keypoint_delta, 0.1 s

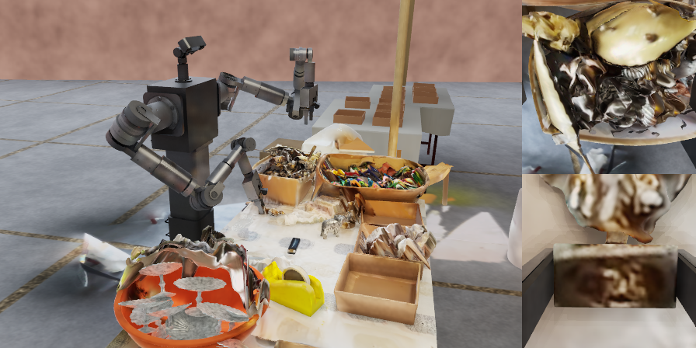R 5 838 1860, 35 93 -5, -12 0 -99, 52. L 223 509 2136, 1 100 -1, -36 0 -93, 80. Camera 859, 0 34 94, 100 0 0

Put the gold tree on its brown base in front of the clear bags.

R500500500495500460505500540 L500500500500500500500500500
